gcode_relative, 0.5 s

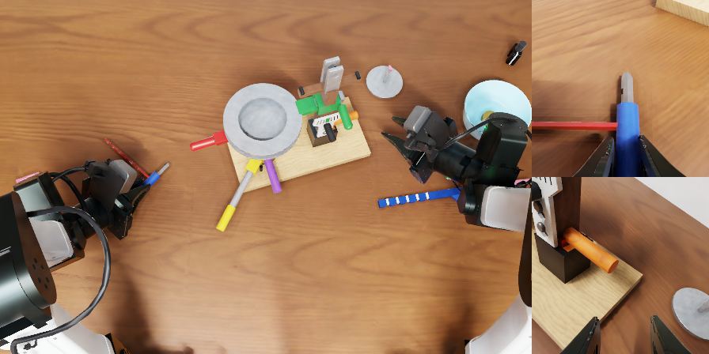R 411 -177 79, 62 71 -34, 79 -57 24, 27. L 326 259 15, 64 -58 -50, -65 -76 6, 14. Camera 35 35 898, 33 1 -94, 1 -100 0

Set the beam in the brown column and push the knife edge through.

T1 G91 G1 X0.3 Y-33.4 Z-18.5 A-24.9 B8.6 C-6.8 S34.4
T2 G91 G1 X3.8 Y8.1 Z31.0 A1.8 B2.6 C4.7 S0.0
